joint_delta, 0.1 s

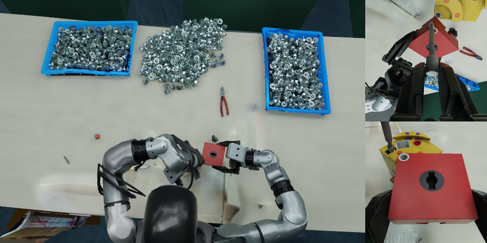R joints -47 -75 51 6 54 -10 59, 268 -119 119, 12 86 -50, 99 -14 -1, 72. L joints -104 33 -58 0 20 -63 -75, 236 -58 203, 23 -40 -88, 79 60 -7, 13. Camera 42 -8 1158, 31 1 -95, 7 -100 1

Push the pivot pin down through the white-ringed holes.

R500500500500500500500459 L477492494509522506502487
